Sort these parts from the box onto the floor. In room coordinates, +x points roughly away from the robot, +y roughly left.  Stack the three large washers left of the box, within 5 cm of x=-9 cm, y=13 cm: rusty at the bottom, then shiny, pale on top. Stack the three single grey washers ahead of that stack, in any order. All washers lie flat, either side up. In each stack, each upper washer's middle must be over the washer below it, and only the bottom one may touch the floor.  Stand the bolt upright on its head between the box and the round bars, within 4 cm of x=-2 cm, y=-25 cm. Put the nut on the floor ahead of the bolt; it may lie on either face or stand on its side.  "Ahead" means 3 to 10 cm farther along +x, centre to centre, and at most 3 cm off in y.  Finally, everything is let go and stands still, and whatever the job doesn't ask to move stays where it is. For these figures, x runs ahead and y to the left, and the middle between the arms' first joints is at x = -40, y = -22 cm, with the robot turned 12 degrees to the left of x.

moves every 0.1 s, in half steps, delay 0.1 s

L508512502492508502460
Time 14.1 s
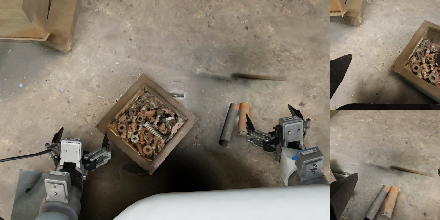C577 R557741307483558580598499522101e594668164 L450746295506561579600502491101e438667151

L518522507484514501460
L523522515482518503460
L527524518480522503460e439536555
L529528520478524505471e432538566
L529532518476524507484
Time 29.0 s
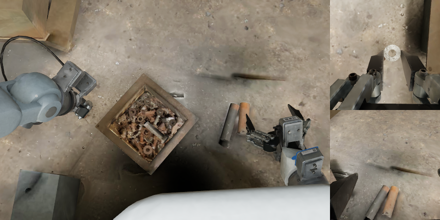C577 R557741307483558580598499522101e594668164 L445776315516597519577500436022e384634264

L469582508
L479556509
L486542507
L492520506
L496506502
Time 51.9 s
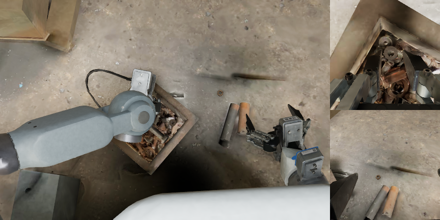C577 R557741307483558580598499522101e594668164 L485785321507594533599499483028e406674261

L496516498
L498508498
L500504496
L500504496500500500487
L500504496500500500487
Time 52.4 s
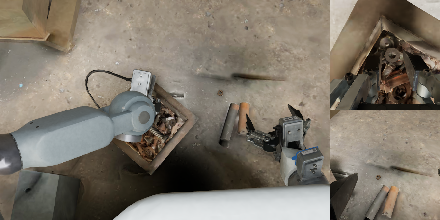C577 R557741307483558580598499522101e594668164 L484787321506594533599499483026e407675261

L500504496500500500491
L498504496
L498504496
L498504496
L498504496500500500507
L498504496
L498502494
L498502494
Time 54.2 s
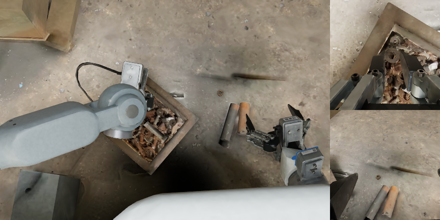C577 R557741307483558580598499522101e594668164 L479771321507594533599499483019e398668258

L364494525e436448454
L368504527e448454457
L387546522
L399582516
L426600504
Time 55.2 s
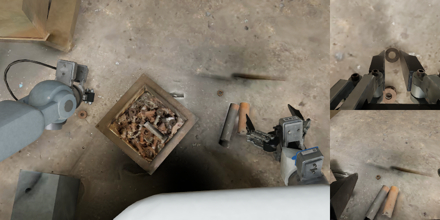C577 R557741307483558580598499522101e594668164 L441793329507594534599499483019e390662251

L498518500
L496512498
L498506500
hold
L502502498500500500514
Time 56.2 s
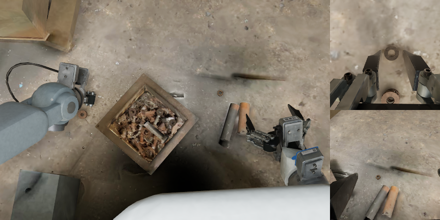C577 R557741307483558580598499522101e594668164 L440797328506594533599500483028e392664252

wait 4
L500482500
L500464500
L508438500500508500500
L518420501500516498500
L540400498498522498500
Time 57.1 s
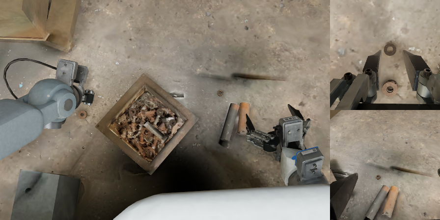C577 R557741307483558580598499522101e594668164 L441789327507595531598500479028e389660252

L557392489496524500500
L593420483498526500500
L615454476498528500500
L630482465496528500500e533512554
L626494465496528500500e543512562
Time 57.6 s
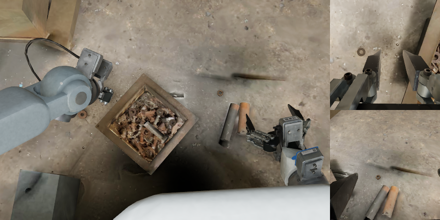C577 R557741307483558580598499522101e594668164 L460771322512596526591500458028e388656255

L620498467496528502500
L620498465496526502500
L606518470496524502500
L588540473496520502500e565518556
L541556486498508502500e548506545
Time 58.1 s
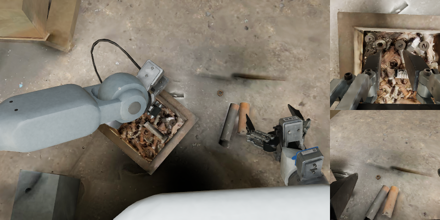C577 R557741307483558580598499522101e594668164 L491773314516597519579499438028e401662269

L506558498
L488550505
L496540500
L500522496e513488521
L498508498e507484520
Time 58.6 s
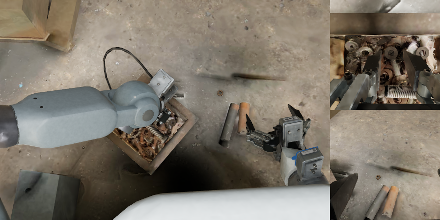C577 R557741307483558580598499522101e594668164 L494784313516597518577499437028e408664274

L496500504
hold
hold
hold
L498510502
L496520500
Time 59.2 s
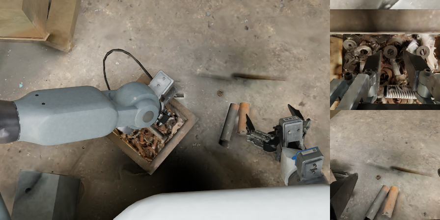C577 R557741307483558580598499522101e594668164 L494784313516597518577499437028e409662277

L496520498e513488519
L500516496e515482527
L498506504
L496504502
L496502500500500500487
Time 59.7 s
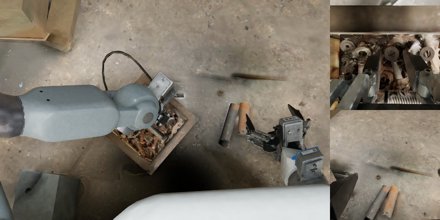C577 R557741307483558580598499522101e594668164 L494787313516597518577499437028e411660280

L496502500500500500487
L498502498500500500491
L498502498
hold
hold
L498502498500500500506
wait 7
L498474498
L498444498
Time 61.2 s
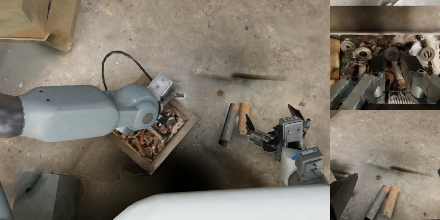C577 R557741307483558580598499522101e594668164 L493787313516597518577499436019e410659280

L481416511
L467402522e453420509
L424434536e448416501
L397472544
L371496543
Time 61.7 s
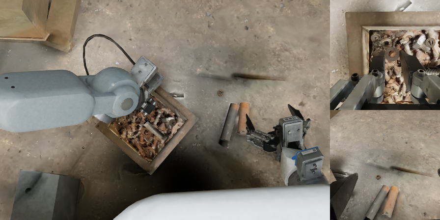C577 R557741307483558580598499522101e594668164 L482771317517597518577498436019e400645279

L373498547
L379514547
L381532548e486474493
L406564535e509502511
L424586530
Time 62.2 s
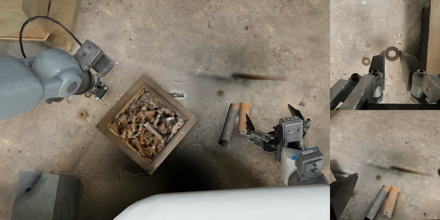C577 R557741307483558580598499522101e594668164 L453775328517597518577498436019e392637274

L455582514
L464566508
L477544509
L484534505
L492518504
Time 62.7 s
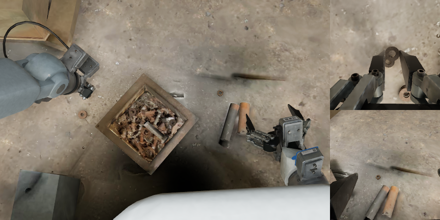C577 R557741307483558580598499522101e594668164 L443791331516597518577499437019e397644276

L498506502
hold
L504500502
hold
hold
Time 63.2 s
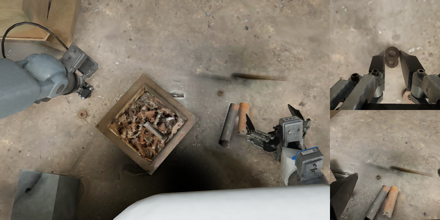C577 R557741307483558580598499522101e594668164 L442793331516597518577499437019e397645276

hold
L493508488
L483516475
L481520475
L489518483
L496510498
L498506500
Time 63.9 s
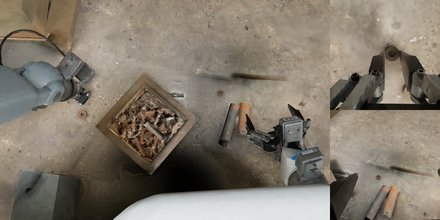C577 R557741307483558580598499522101e594668164 L440796328516597518577499437019e397646275

hold
hold
L500502498498500502514
L500502498498500502510
L500500500500500500506
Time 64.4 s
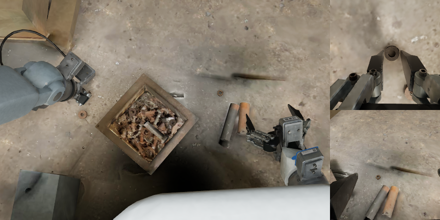C577 R557741307483558580598499522101e594668164 L440797328516597518577499436025e397647275

hold
hold
hold
hold
hold
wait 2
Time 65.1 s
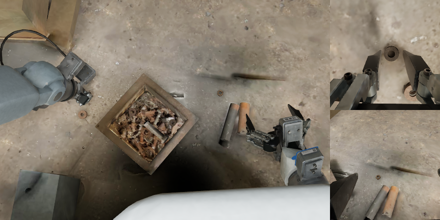C577 R557741307483558580598499522101e594668164 L440797328516597518577499436029e397646275

hold
L500480500
L502458500
L514428499502510498500
L530408494504518496500
L559398483504522496500
L584396475502526496500
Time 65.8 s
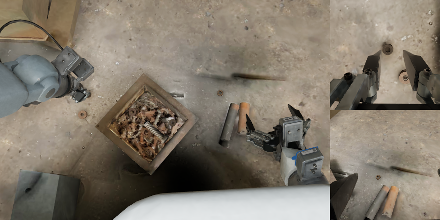C577 R557741307483558580598499522101e594668164 L442782327517597518572500431029e392638273

L616432464502528494500
L629470457504526494500e517508519
L639492446502528494500e530526530
L639496448500528492500
L637498451500526494500
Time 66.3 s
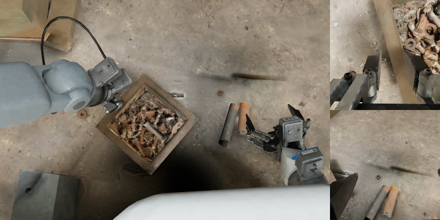C577 R557741307483558580598499522101e594668164 L470771317525596516554500416029e394635276

L635498453502526496500
L627512453502524494500
L614528458502522494500
L565550476500512498500
L524562493
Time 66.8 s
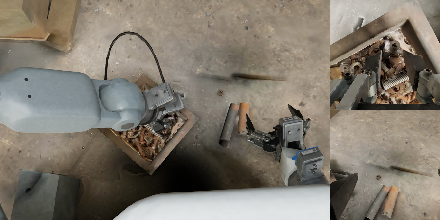C577 R557741307483558580598499522101e594668164 L501774306532594511535499406029e408644286

L498556504e530522510
L498544498e525512511
L500522502
L498508500
hold
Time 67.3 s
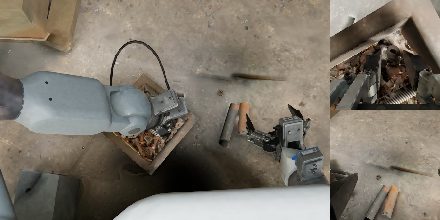C577 R557741307483558580598499522101e594668164 L502784306531594511535500406029e414649289

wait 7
L500510498
L498520496
L496520498
L496514502
L500506504
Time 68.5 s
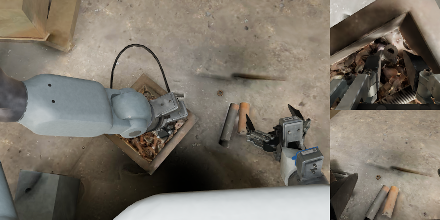C577 R557741307483558580598499522101e594668164 L502787305532594511535499406029e415651288

L498504502
L498504502500500500487
L498504502500500500487
L498504498500500500491
L498502494
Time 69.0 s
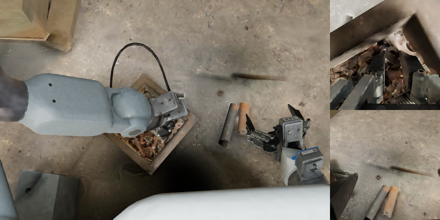C577 R557741307483558580598499522101e594668164 L502788306532594512535500406019e416651288

L498502494
L498502496
L498502496498500502507
L496502496
L498502496
L498502496
L498502496
L496502496
L496502496
L498502496
L498502496
L496502496
L496476496
L496448496
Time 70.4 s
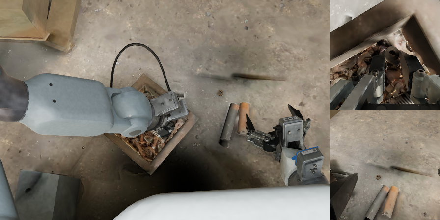C577 R557741307483558580598499522101e594668164 L502787305532594511535499406019e415650288

L481418513
L467402522
L430432538
L403470547
L377496551
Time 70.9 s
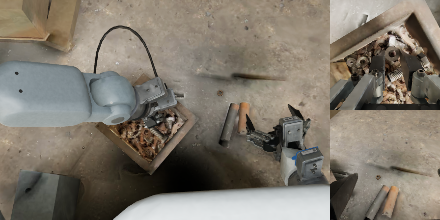C577 R557741307483558580598499522101e594668164 L493771309533594510534498406019e405637286

L375498555
L377498557
L375500559
L377516557e468498466
L381532556e478518471
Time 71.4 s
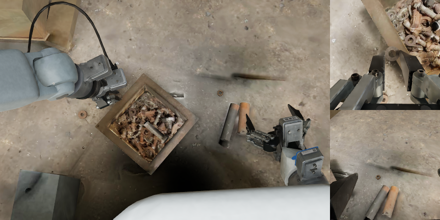C577 R557741307483558580598499522101e594668164 L463771321532594510534498406019e395629279

L412562541
L434584532
L459578516
L467562514
L477542513
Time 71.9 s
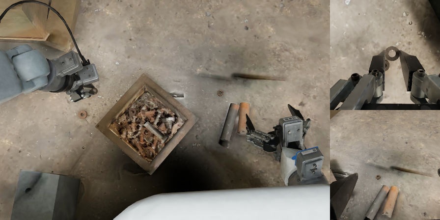C577 R557741307483558580598499522101e594668164 L446787328532594510535499406019e396638278

L483532511e508530494
L489516509e500518492
L498504506
L500498504
L500498504
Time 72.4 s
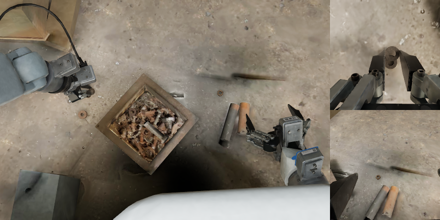C577 R557741307483558580598499522101e594668164 L444793329531594511535499406019e398644278

L500498504
L500498504
L500498504
L500498504
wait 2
L486506495
L470514490
L473518488
L480518493
